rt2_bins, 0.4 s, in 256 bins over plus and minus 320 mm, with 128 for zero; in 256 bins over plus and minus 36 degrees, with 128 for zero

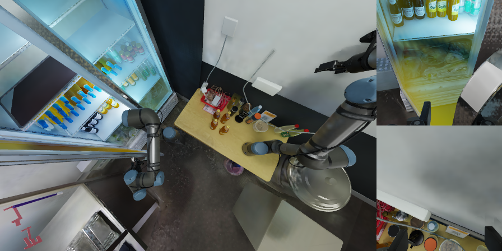R 383 -472 705, 46 2 -89, 3 -100 -1, 88. L -311 621 335, 49 66 -58, 81 -59 1, 45. Camera -145 106 1226, 23 14 -96, 19 -98 -9

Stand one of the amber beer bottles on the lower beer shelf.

0 128 128 128 128 128 128 0 118 129 128 128 128 119 125
